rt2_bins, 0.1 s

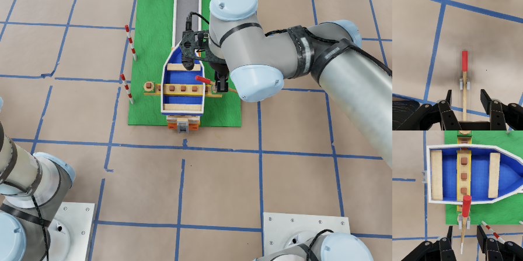R 423 -92 240, 14 0 -99, 99 2 14, 43. L 228 647 71, 0 0 -100, -97 -23 0, 53. Camera -4 -44 900, 39 1 -92, 5 -100 1

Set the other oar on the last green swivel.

0 128 128 129 128 128 128 128 128 128 128 128 128 128 100
